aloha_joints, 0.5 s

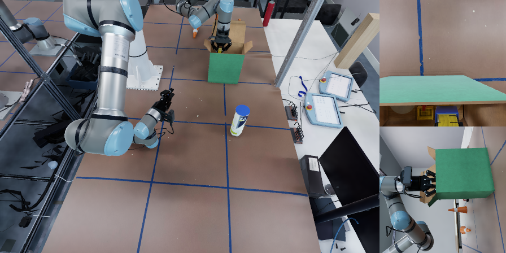R joints 8 -101 88 56 72 95, 265 -352 208, 39 92 0, 0 0 -100, 35. L joints -41 -150 -83 -74 -118 34, 539 22 214, -1 0 -100, -100 5 1, 23. Camera 421 -1128 995, -4 57 -82, 100 7 0
[-0.723, -2.619, -1.452, -1.299, -2.065, 0.589, 0.26, 0.148, -1.765, 1.529, 0.969, 1.264, 1.666, 0.40]

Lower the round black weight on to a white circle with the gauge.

[-0.762, -2.665, -1.511, -1.176, -2.089, 0.625, 0.00, 0.148, -1.765, 1.529, 0.969, 1.264, 1.666, 0.40]
